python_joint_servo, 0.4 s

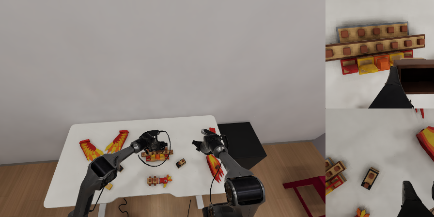R joints 2 85 -50 -3 44 35, 300 -304 224, 22 -3 -98, -53 -85 -9, 27. L joints -44 128 -97 0 43 -42, 366 -54 154, 20 -25 -95, -8 -97 24, 51. Camera -61 -56 1073, 63 -4 -77, -8 -100 -1
right.servo_j([0.029, 1.480, -0.868, -0.051, 0.764, 0.617])
right.gripper.move(0.027)
left.servo_j([-0.767, 2.235, -1.695, 0.005, 0.755, -0.735])
left.gripper.move(0.051)

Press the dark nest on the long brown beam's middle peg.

right.servo_j([-0.046, 1.356, -0.780, -0.070, 0.746, 0.623])
left.servo_j([-0.787, 2.411, -1.929, 0.234, 0.925, -0.932])
left.gripper.move(0.010)
